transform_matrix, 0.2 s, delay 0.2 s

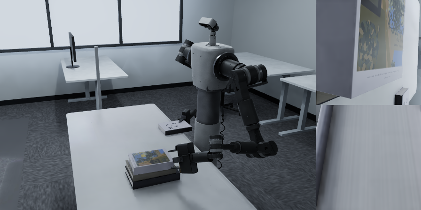R 110 -218 17, 75 66 0, 0 1 -100, 35. L 470 472 155, 41 -81 -42, 0 -46 89, 78. Camera 985 1678 929, -32 -88 -34, -94 34 0
right matrix: 0.665 -0.004 0.747 0.110 -0.747 0.008 0.665 -0.218 -0.008 -1.000 0.002 0.017; gripper: 0.035
left matrix: 0.912 0.003 0.410 0.470 0.365 -0.462 -0.808 0.472 0.187 0.887 -0.423 0.155; gripper: 0.078

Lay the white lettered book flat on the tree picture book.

right matrix: 0.662 -0.002 0.749 0.122 -0.749 0.008 0.662 -0.213 -0.007 -1.000 0.004 0.048; gripper: 0.000
left matrix: 0.910 -0.002 0.414 0.486 0.374 -0.425 -0.824 0.449 0.178 0.905 -0.386 0.186
